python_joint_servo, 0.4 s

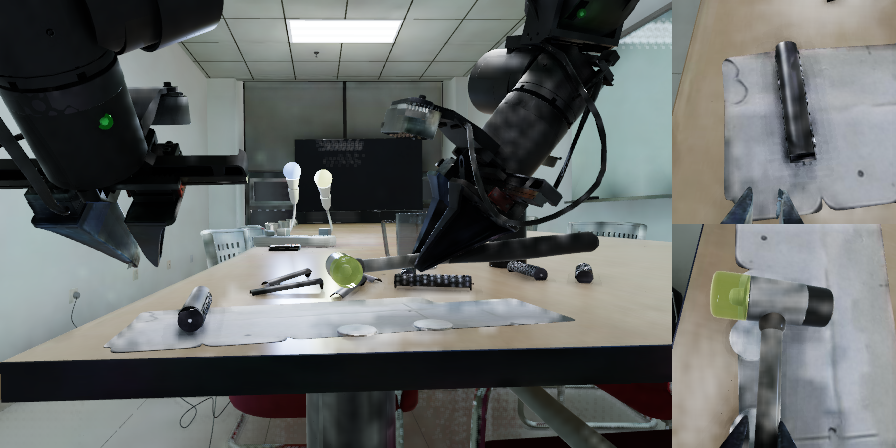R joints 19 102 69 -38 -34 -78, 328 -84 66, 5 63 -78, 97 16 18, 11. L joints -49 78 40 -20 -35 -43, 270 138 70, 70 5 -71, 8 -100 1, 10. Camera -46 -13 97, 100 2 -2, 2 -100 -1
right.servo_j([0.340, 1.779, 1.210, -0.663, -0.597, -1.362])
right.gripper.move(0.011)
left.servo_j([-0.863, 1.357, 0.699, -0.351, -0.608, -0.757])
left.gripper.move(0.010)

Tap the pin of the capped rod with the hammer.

right.servo_j([0.198, 1.837, 1.276, -0.788, -0.675, -1.538])
right.gripper.move(0.000)
left.servo_j([-0.912, 1.540, 0.798, -0.399, -0.701, -0.955])
